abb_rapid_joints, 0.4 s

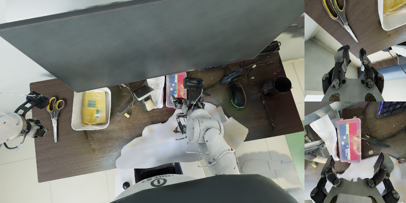R joints -100 -83 74 -128 -91 32 67, 369 -177 86, 65 -2 -76, -21 -97 -15, 120. L joints 5 -10 4 -105 8 -9 -73, 343 408 143, 0 0 -100, -57 -82 0, 27. Camera 218 -3 902, 19 -4 -98, -20 -98 0
T_ROB_R: MoveAbsJ [-99.8,-83.1,73.6,-127.7,-91.0,32.0,67.2], vmax, fine, tool0;
T_ROB_R: g_MoveTo 120.2;
T_ROB_L: MoveAbsJ [4.6,-10.4,3.8,-105.4,7.9,-9.3,-73.3], vmax, fine, tool0;
T_ROB_L: g_MoveTo 26.6;

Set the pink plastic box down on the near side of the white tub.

T_ROB_R: MoveAbsJ [-98.4,-78.8,62.1,-122.2,-99.8,39.0,63.3], vmax, fine, tool0;
T_ROB_L: g_MoveTo 28.1;
